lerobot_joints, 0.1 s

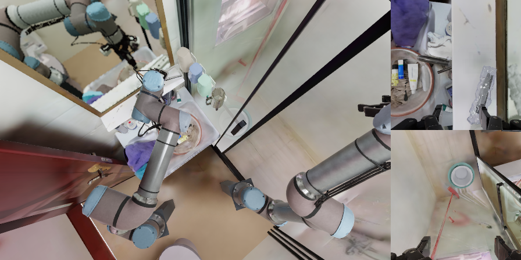R joints -140 -101 -21 -131 111 -47, 262 -674 842, 46 1 -89, -2 100 1, 87. L joints 51 -66 56 -90 -77 36, 668 18 507, 27 7 -96, 92 28 28, 54. Camera 228 -50 1459, 20 -7 -98, -31 -95 0
{"right_j1.pos": -140.0, "right_j2.pos": -100.6, "right_j3.pos": -20.6, "right_j4.pos": -131.4, "right_j5.pos": 111.2, "right_j6.pos": -46.9, "right_grip.pos": 100, "left_j1.pos": 51.2, "left_j2.pos": -65.8, "left_j3.pos": 56.5, "left_j4.pos": -89.7, "left_j5.pos": -76.6, "left_j6.pos": 36.0, "left_grip.pos": 62}

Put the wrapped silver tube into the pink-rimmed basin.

{"right_j1.pos": -140.0, "right_j2.pos": -100.6, "right_j3.pos": -20.6, "right_j4.pos": -131.4, "right_j5.pos": 111.2, "right_j6.pos": -46.9, "right_grip.pos": 100, "left_j1.pos": 54.0, "left_j2.pos": -59.2, "left_j3.pos": 46.0, "left_j4.pos": -85.6, "left_j5.pos": -75.9, "left_j6.pos": 39.0, "left_grip.pos": 62}
